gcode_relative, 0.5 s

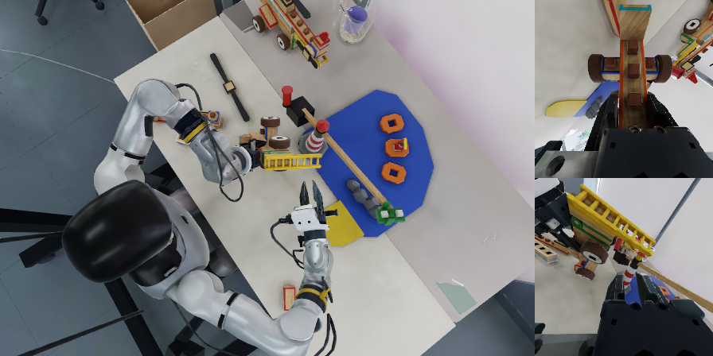R 323 -104 193, 56 81 -14, 79 -48 37, 16. L 300 42 157, 69 2 -73, 55 64 54, 31. Camera 177 -135 900, 11 15 -98, 78 -63 0

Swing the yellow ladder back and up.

T1 G91 G1 X21.8 Y31.5 Z-9.9 A23.1 B11.1 C13.0 S16.3
T2 G91 G1 X0.0 Y0.0 Z0.0 A0.0 B0.0 C0.0 S0.0
